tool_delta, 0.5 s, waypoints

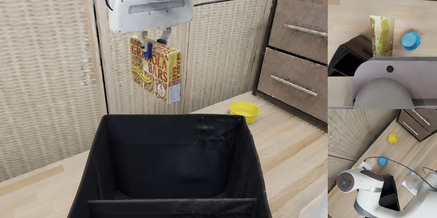R -21 186 561, 0 100 0, 80 0 60, 26. Camera 566, 0 52 85, 100 0 0

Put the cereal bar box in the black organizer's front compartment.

R435460493500501475498
